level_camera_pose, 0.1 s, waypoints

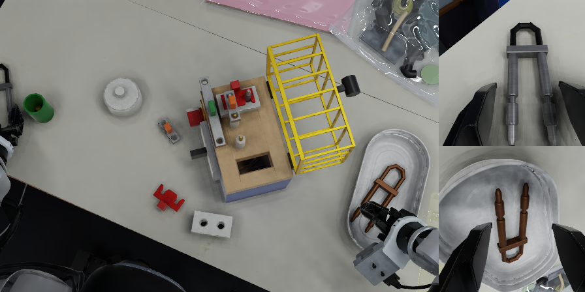R 262 890 110, -22 89 39, -71 -42 56, 54. L -401 925 309, -17 48 86, 98 -1 20, 56. Camera 940, 0 97 26, 100 0 0
R565723278478589539429458556054 L400731327483548586598499520056

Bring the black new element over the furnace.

R565718277477589540429457555054 L399732330483547587598499519056
